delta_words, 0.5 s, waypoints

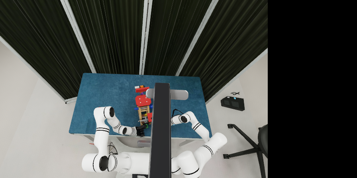R 151 1153 345, -93 -2 36, 0 100 6, 36, tips -9 74 133, -8 131 139, -15 90 84, -33 89 79, -52 94 76. L 116 1207 296, 91 2 41, 0 100 -4, 19, tips -7 72 134, -5 115 141, 5 84 86, 23 85 82, 42 91 79. Camera 1268, 1 88 48, 100 -1 0

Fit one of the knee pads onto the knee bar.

R left 2 up 1 away 2 tipnear 20 tipright 4 close 36t500500500i500500500r500500500 L right 1 up 1 away 1 tipaway 0 close 19t500500500m500500500r500500500
